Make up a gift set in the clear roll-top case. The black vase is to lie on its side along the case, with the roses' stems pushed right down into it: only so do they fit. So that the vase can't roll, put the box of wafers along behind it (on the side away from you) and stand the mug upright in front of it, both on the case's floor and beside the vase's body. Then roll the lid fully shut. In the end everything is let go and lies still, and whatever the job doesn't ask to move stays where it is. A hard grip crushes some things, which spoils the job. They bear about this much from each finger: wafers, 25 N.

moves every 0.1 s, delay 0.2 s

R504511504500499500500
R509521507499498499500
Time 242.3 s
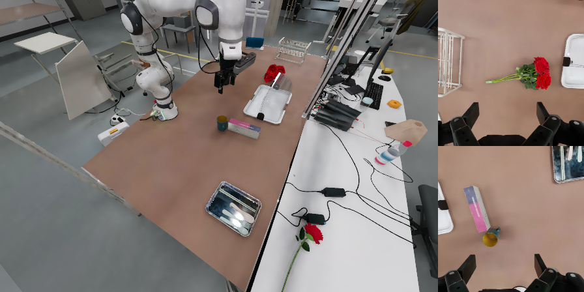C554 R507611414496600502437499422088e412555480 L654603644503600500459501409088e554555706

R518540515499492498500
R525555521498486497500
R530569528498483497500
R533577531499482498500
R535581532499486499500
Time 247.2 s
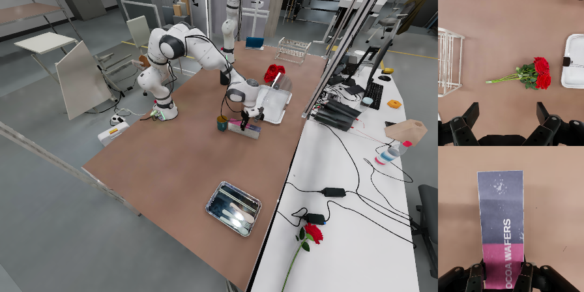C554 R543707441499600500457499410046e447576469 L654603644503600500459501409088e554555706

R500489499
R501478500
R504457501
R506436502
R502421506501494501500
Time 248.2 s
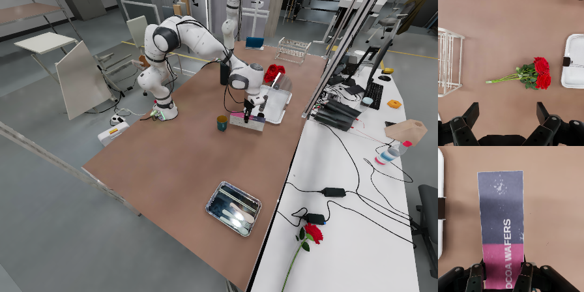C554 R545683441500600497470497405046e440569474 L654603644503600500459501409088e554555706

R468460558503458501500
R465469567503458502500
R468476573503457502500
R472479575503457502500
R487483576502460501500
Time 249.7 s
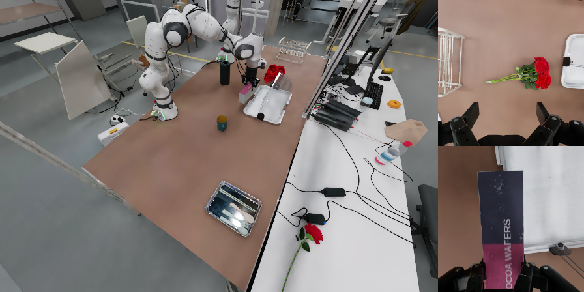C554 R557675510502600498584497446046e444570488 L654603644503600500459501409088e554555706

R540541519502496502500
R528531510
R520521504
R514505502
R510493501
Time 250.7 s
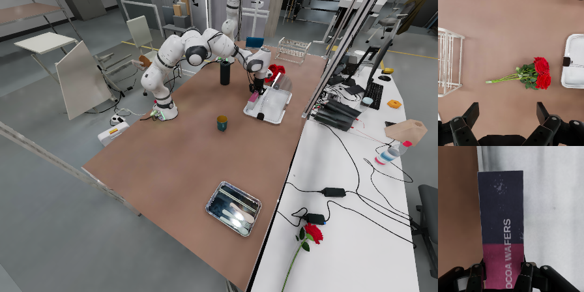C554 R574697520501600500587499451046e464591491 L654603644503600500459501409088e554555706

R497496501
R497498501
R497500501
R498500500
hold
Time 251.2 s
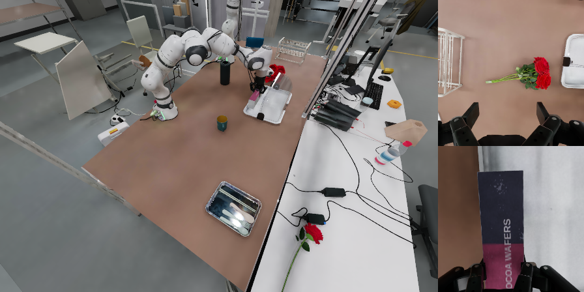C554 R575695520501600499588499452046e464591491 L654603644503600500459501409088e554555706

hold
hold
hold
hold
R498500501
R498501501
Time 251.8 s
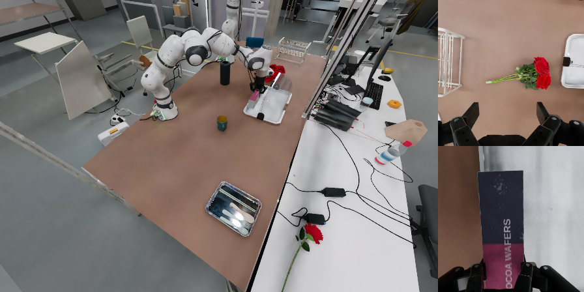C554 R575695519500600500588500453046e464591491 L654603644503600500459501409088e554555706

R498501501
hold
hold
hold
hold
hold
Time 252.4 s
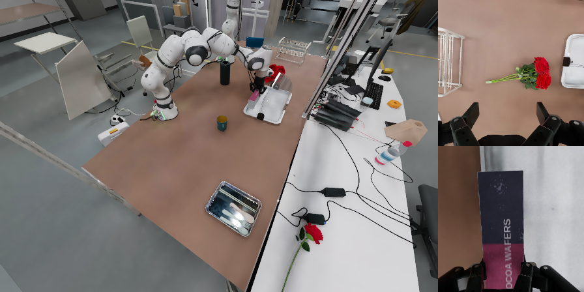C554 R574695520500600500588500453046e464591491 L654603644503600500459501409088e554555706

R501507499
R502514498
R504523497
R506529497
R508530497
R509529498
R509521498499500499523
R509513498498500499523
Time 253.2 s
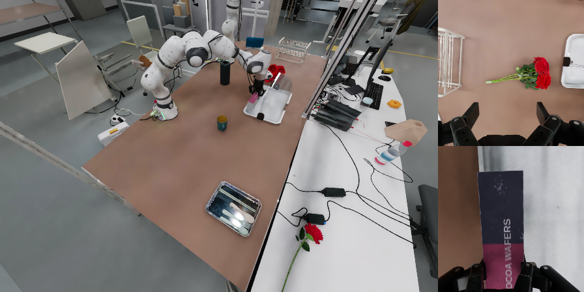C554 R573701519499600501588501452046e464593490 L654603644503600500459501409088e554555706

R509508498498500499523
R508507498498500499511
R506509498
R505510498
R505510499
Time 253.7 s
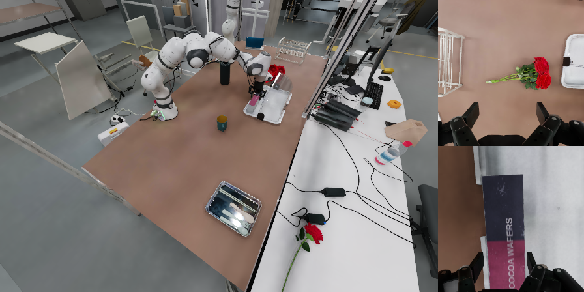C554 R574703519500600502588501452069e465594490 L654603644503600500459501409088e554555706

R505509499
R505507500
R504504500
R503501500
R500489500499501497500
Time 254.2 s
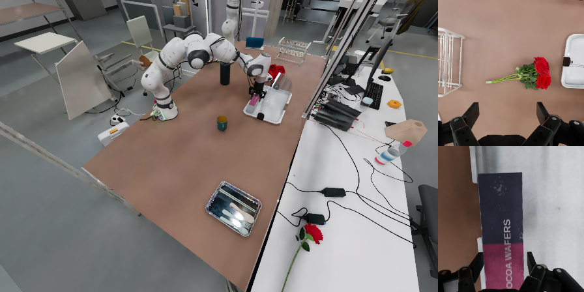C554 R575705519500600500588500453069e466596491 L654603644503600500459501409088e554555706

R498478501497501495500
R492462504496499493500
R484448506494496491500
R469455510493482492500
R456467512492468494500
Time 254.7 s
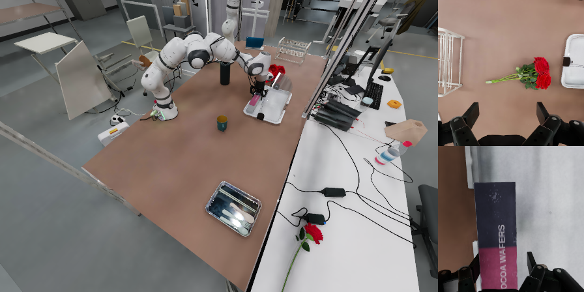C554 R578702520505600498589495454069e465595492 L654603644503600500459501409088e554555706

R448485512491456498520
R446498511490449500519
R452505507490446501519
R457508504490444502507
R465508501491444503500
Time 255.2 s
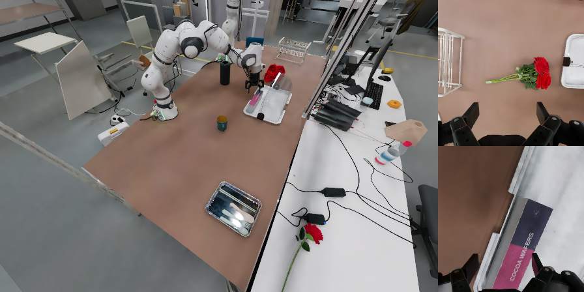C554 R570693526515599492599485499085e457582493 L654603644503600500459501409088e554555706

R471508500491443504500
R479510497492445505500
R486511496492447506500
R498521493494458505500
R509532491497468504500
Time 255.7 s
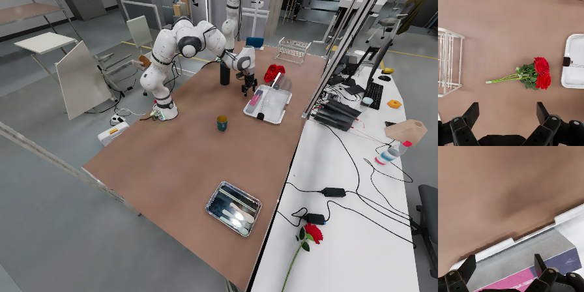C554 R563698527517598490575494566088e456580489 L654603644503600500459501409088e554555706

R521533488497481499500
R531530486496489493500
R537522484495495489500
R538513483494497487500
R539506483493499485500
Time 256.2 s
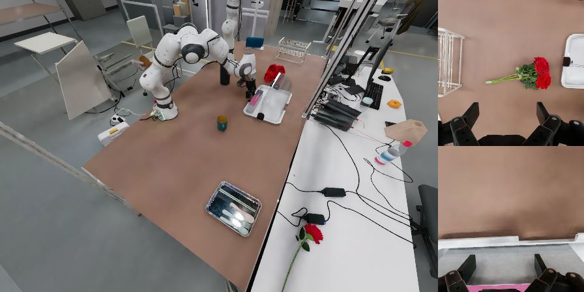C554 R569708522521597487549501587088e460586487 L654603644503600500459501409088e554555706

R538502483492500484500
R535500484492501484500
R531500485493501483500
R529500486493501483500
R528500486493501483500
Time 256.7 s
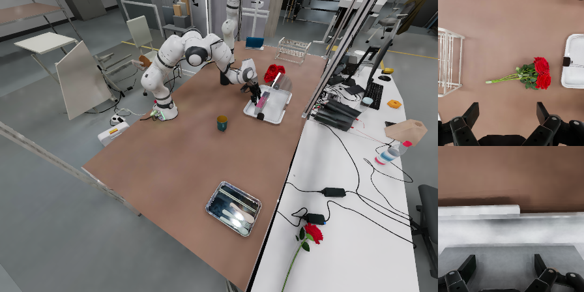C554 R583711514540589478547501588088e464592491 L654603644503600500459501409088e554555706

R528500485493501484500
R529500485493500484500
R531500484493500484500
R532500483493500483500
R533500482493501484500
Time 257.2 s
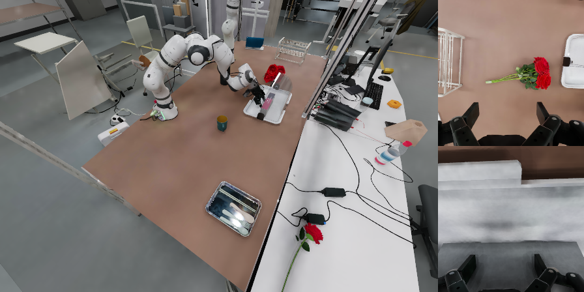C554 R594710509558575468547502588088e466597497 L654603644503600500459501409088e554555706

R535501481494501484500
R532501482495501488500
R530501482497501490500
R524501484498501494500
R520500485499501495500
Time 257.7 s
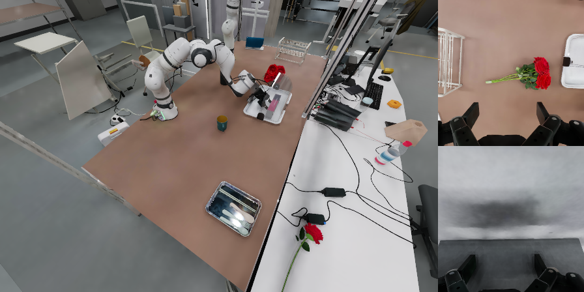C554 R606710504571559462547501588088e469604502 L654603644503600500459501409088e554555706

R513501488500501497500
R507501490
R502501492
R500501492
R499502492
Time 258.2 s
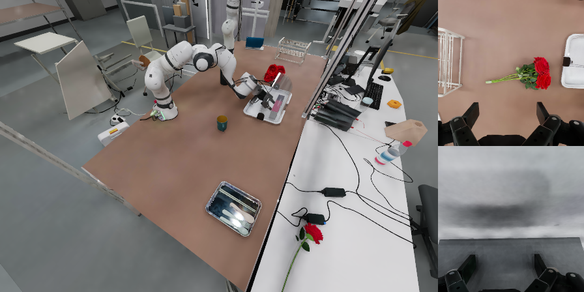C554 R612709501574554461546501589088e471610502 L654603644503600500459501409088e554555706

R499501492
R499502492
R498502493
R498502495
R498502498
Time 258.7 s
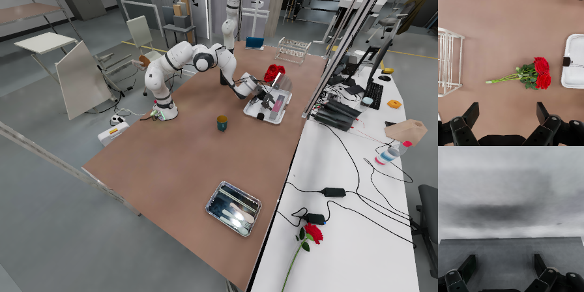C554 R612709500574554460547500588088e471611502 L654603644503600500459501409088e554555706

R498501500
R498501501
R498501501
R498501501
R498500501
R498500501
R498500501
R498500501
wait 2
R499499502
R499499502
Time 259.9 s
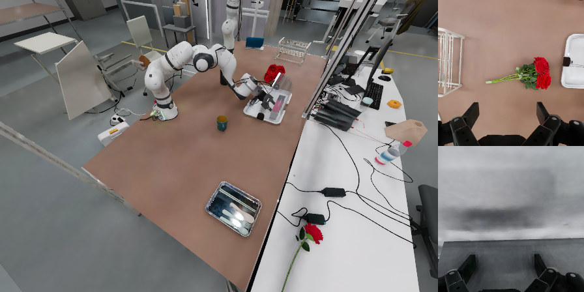C554 R612710499574555460547500588088e471610502 L654603644503600500459501409088e554555706

R499499502
R499499501
R500499501
R492495505 L500504500
R485492509500500501500 L500509501
R477487514 L500515501500498500500
R470483517500501502500 L500519502499497500500
R459477520502501505500 L500523503499493500500
R450473522503501509500 L498524504499490500500
R440470524504502512500 L496525505498486500478
R434469525505502514500 L495525505497483500478
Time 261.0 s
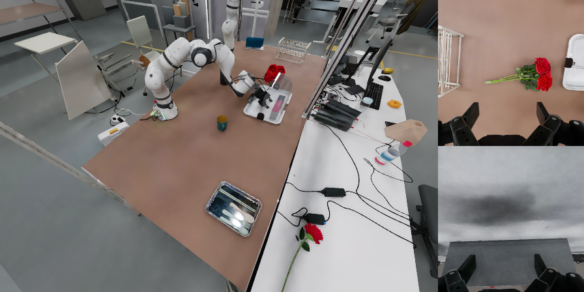C554 R605707506573557463546498589088e468602504 L655608644502600500462501407088e554555706

R425468530505503511500 L493525506497481501479
R419469533504504507500 L491524506497480501495
R414472537507509504500 L490523507496480501500
R412474539511514502500 L489522506496479501500
R412474542516520500500 L489522507496479500500
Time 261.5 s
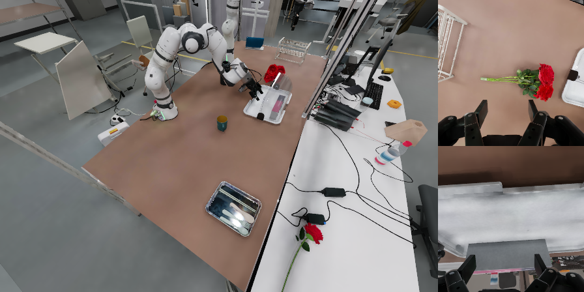C554 R583697519566568468548495588088e456583504 L656619645501600500482501402066e554555707

R415474542519524499500 L489521507497479500500
R418475541522527498500 L488521506497479500500
R422476540523529497500 L488521506497479501500
R427478538523531497500 L488521506496479501500
R431480537523532496500 L489521506496479501500
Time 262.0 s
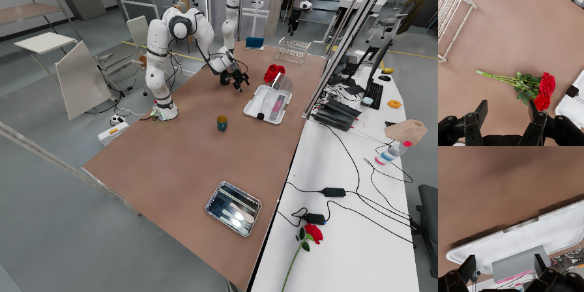C554 R553690539559575471567474569088e440568507 L655629646501600500508500400066e553554708

R437482536522532495500 L489521507496479501500
R442483535522533495500 L489521507497479501500
R446485534521533494500 L489521507497479500500
R449485534521533494500 L488521507497479500500
R453487533520533492500 L488521507496479500500
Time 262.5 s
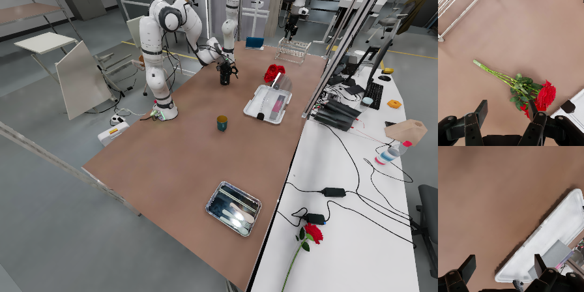C554 R528685556553581473585453526088e426560509 L654639648500600498533499405066e552554708

R455487533520534492500 L487522507496479501500
R458489532519534490500 L488522507496479501500
R461490532519533488500 L488522507497479501500
R463491531518533487500 L488522507497479501500
R465492531518532486500 L489522507496479501500
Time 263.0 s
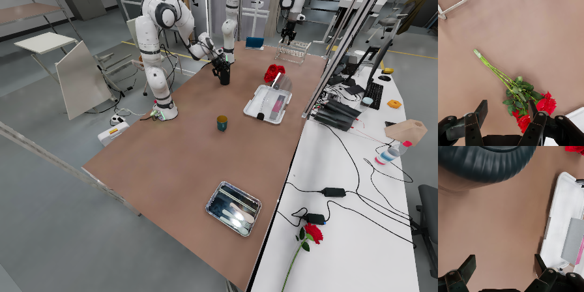C554 R511683569552581473578442476088e419558512 L653649649499600497555498417066e552554709

R470493530517531484500 L489523506496478501500
R474493530516530481500 L490524507496478501500
R480494531515528479500 L489525507496479502500
R483497533515527477500 L490526506496479502500
R487502535515525476500 L491528506496479502500
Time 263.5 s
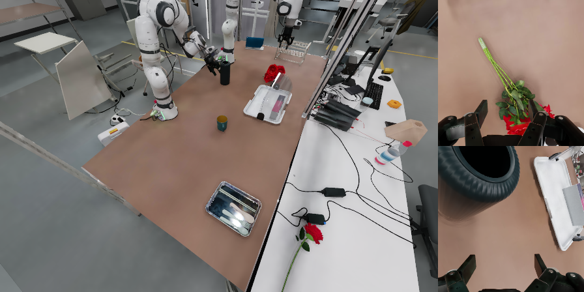C554 R497681579558576470546439435088e415558516 L651659651499600495575497434066e552554709

R490506536515524475500 L492529505496479502500
R493509537514522473500 L492531505495479502500
R495510537514521472500 L493533504495480502500
R497511537514519471500 L495533504496482503500
R497512536513518470500 L495532503496483503500
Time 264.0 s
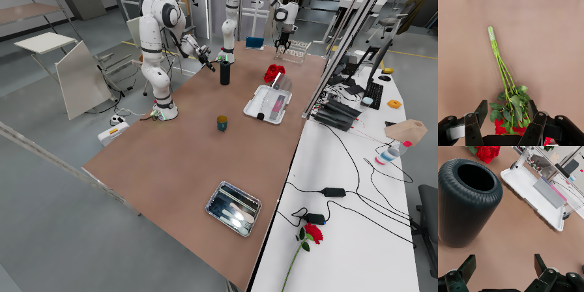C554 R491680588572559464501447415088e416562525 L648670653498600491589498454066e553554709

R501512536512515468500 L497530502496485503500
R503513535511513467500 L497528501496486502500
R506514536510511466500 L498526501497489502500
R508514537510510465500 L498524501497490501500
R512513537508508469500 L499520501497492501500
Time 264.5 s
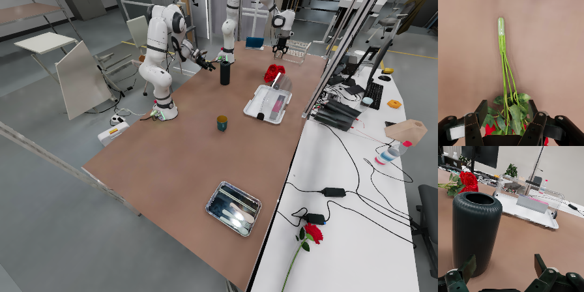C554 R489681599585533458466472410088e420574542 L646682655497599488596499471066e556555708

R514513537506507472500 L499518501497493501500
R516511533504506480500 L499515501498495501500
R516509529502505485500 L499514500498495501500
R512507520501504491500 L500509499498496500500
R507504511500504496500 L500506499498497500500
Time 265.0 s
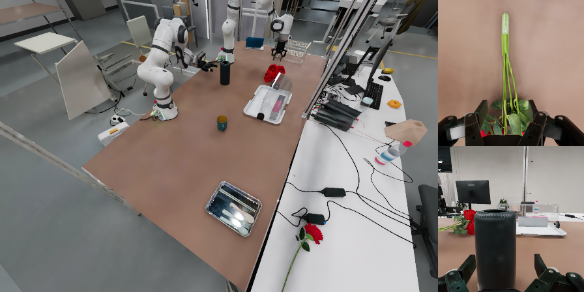C554 R492683611589505455455497411088e419593559 L646689655497599486597500477066e559557707

R502503505499503498500 L499503499498497500500
R500502503499503499500 L499501500499497500500
R499502501498502499500 L499501500499497500500
R499503501498502499500
R499504500498502500500
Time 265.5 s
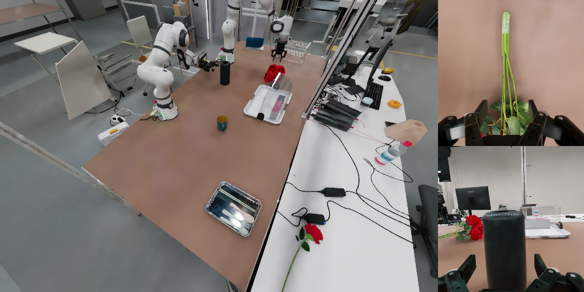C554 R495684614589501454454501411088e419600563 L646690655497599486598500478066e560558707

R500505500
R500504500
hold
hold
R499498499
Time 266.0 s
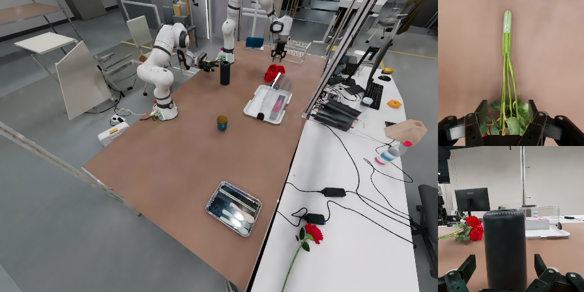C554 R495685615588500453453501412088e419602564 L646691655497599485598500480066e560558707

R499498498
R498499498
R498499498
R499499498
R499498499
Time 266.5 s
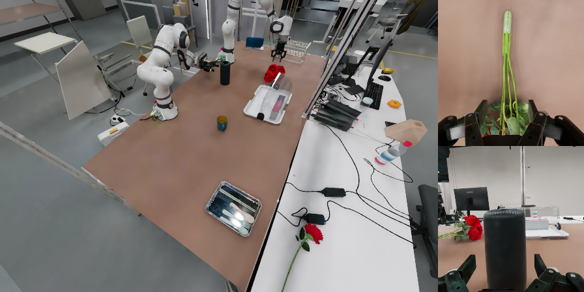C554 R495685615588500452452500412088e419602564 L646691655497599485598500480066e561558707

R500498499
R500498499
R500498499
R500498499
R500498499
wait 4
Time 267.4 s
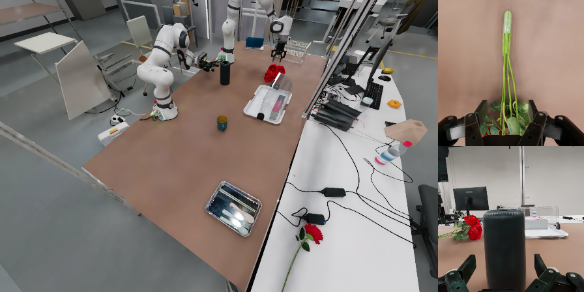C554 R495685615588500452452500412088e419602564 L646691655497599485598500480066e560558707

hold
hold
hold
hold
hold
hold
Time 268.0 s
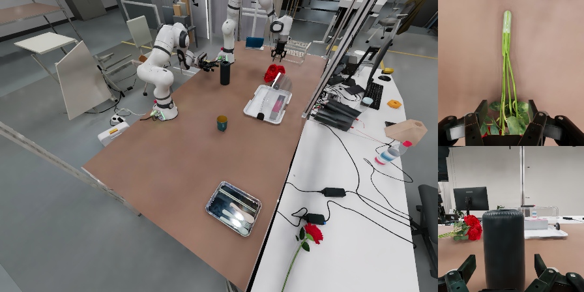C554 R495685614588500452452499412088e419602564 L646691655497599485598500480066e560558707

L498508495
L497516490
L495529483500501500500
L496541477
L498550476
L500555477
L502550482
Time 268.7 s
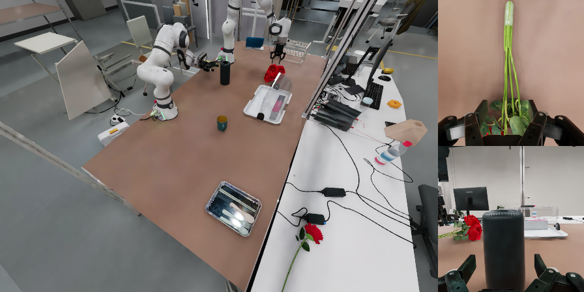C554 R495684614588500452452500412088e419601564 L644695651497599485598499479066e562559706

L504543485
L507533488
L508527489
L508519490499500500460
L508514490499500500460
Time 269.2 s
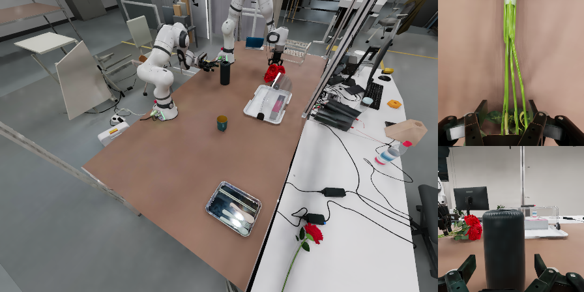C554 R495685614588500452452500412088e419601564 L642709648497599485598500479066e570564701

L507511491500500500460
L507510492500501500460
L506510493500501500464
L506511493500501500467
L506510493500501500467
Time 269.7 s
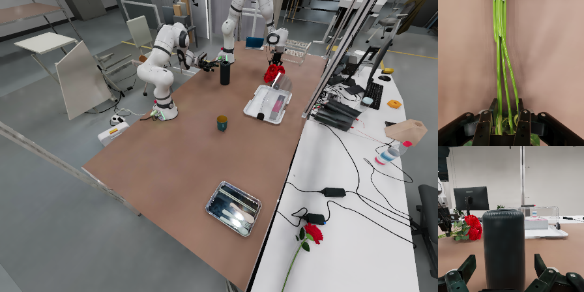C554 R495685614588500452452500412088e419601564 L642711647497599485598500480033e571565701

L505510494500501500467
L505509494
L505510495
L505510495
L504510495
R502500500 L504498495
R504500499 L504486495
R507500499 L497464494
R510500498 L487444494
R512499498 L465428493500501503490
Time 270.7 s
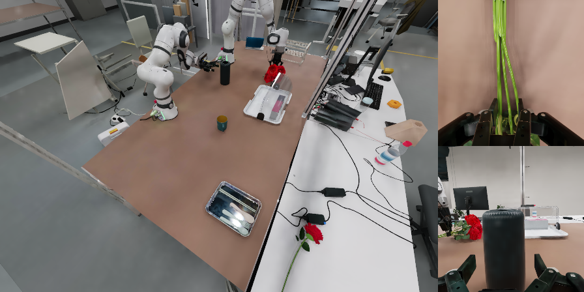C554 R495685614588501452452500412088e419601564 L643710646498599484598499479033e570565701

R513499499 L446419492499502503490
R514498499 L429420492498504506490
R514497500 L418425494496506508490
R513497500 L415431496494508511490
R512497500 L417435496492510512490
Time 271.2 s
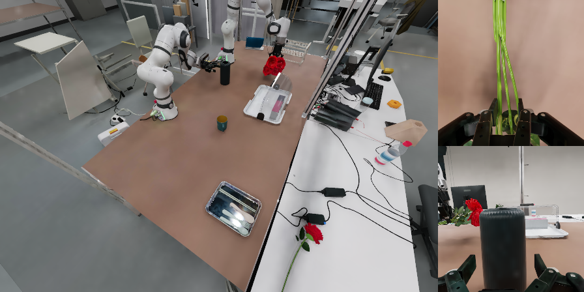C554 R499685612587501451451500413088e421601563 L632687638492598482597503476033e555556705

R511497500 L419438496490512512490
R511497500 L420439494489513513490
R511497499 L420440493487514513490
R511497499 L420441491486515514490
R510497498 L421442491484515514490
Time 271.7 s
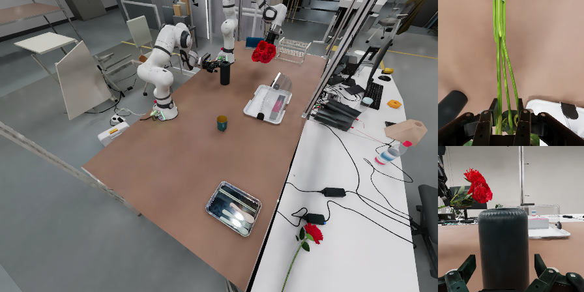C554 R503685611587501451451500413088e422601562 L602663632472592473591517463033e534550714

R510496498 L421442491482515515490
R510496498 L421443490480514515490
R509496498 L421444490478514516490
R508496499 L421445490476514516490
R507496499 L421445490474513517490
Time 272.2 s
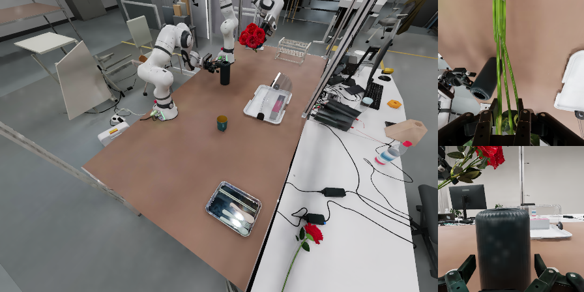C554 R507686610587501450450500413088e424601562 L573641624447576462578525442033e521549721

R506497500498498499500 L421447489471512518490
R506497500498498499500 L422448489469511520490
R506497501 L424452489468509520490
R506497501 L427455489467508521490
R506497501 L431461488469506520490
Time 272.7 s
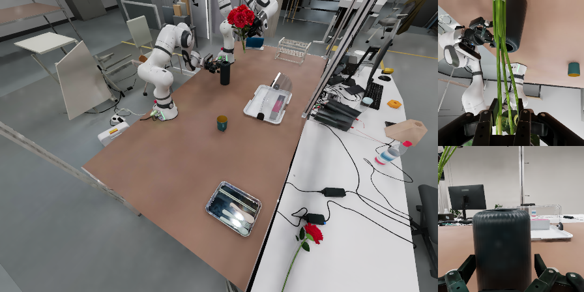C554 R508685608587501450450500413088e425601561 L543620616424543451561518423033e516550727

R506497501 L435465488471504519490
R506497500 L440476487479502513490
R506497500 L444485486487501508490
R506497500 L458500489493501504490
R505497500 L471511493497500501490
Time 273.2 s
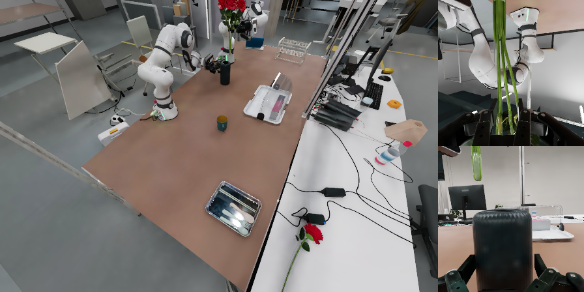C554 R510685608587501450450500413088e425601561 L518607607415504447553503415033e516550729

R504497500 L486511498
R503497501 L495508500
R503497501 L499504500
R502498502 L500502500
R502498502
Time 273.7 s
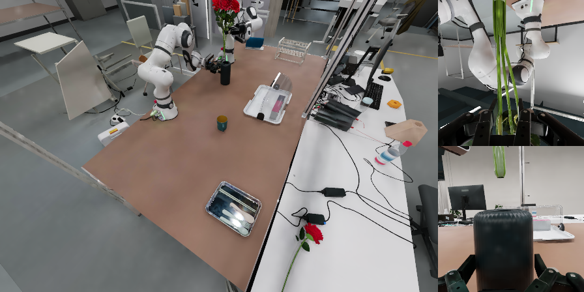C554 R511685607587501450450500413088e425600561 L509609605414501448552501414033e515550729

R502498501
R502498501
R501498501
R500498501
hold
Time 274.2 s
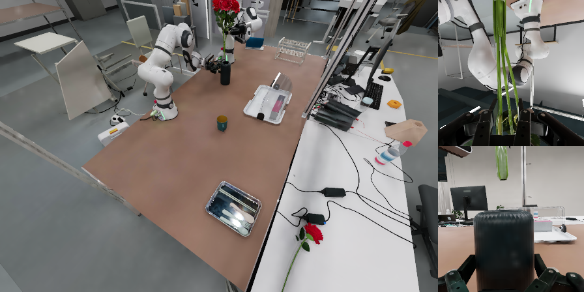C554 R511685608588500452452500412088e425600560 L509610605415500448552500415033e515550729

hold
hold
hold
hold
hold
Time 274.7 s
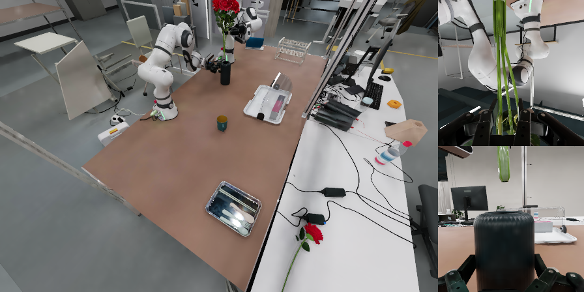C554 R512684608588500452452499412088e425600560 L509610605415500448552500415033e515550729

hold
R500501500 L502506500
R501501500 L504512500499500500490
R502501500 L507518500
R502501499 L509522499499501500490
R503501499 L509527498
R504500499 L508530499
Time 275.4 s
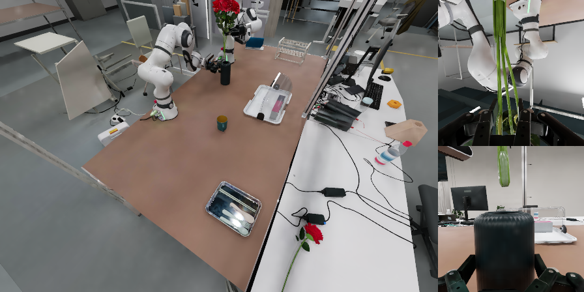C554 R512685608588500452452499412088e425600560 L510612605415500447553499415033e516550728

R504500498 L506535500
R505501498 L504538501
R505501498 L503548503
R505501498 L501557504500503499490
R504501498 L500565504500503499490
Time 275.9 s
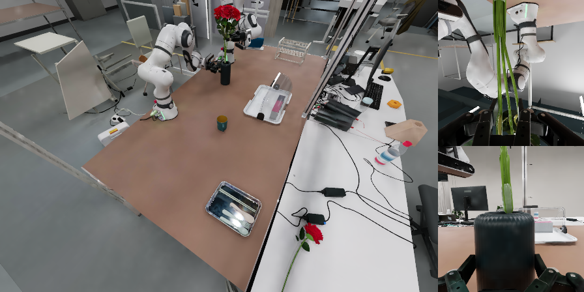C554 R512684608588500452452499412088e426600560 L512622604416499446554498416033e523549720

R504501498 L499569505501504499490
R503501498500500500465 L498569504501505500490
R502501499500500500465 L498567504501505500490
R501501500500500500465 L498556502500505500490
R500501500 L499547501500505500490
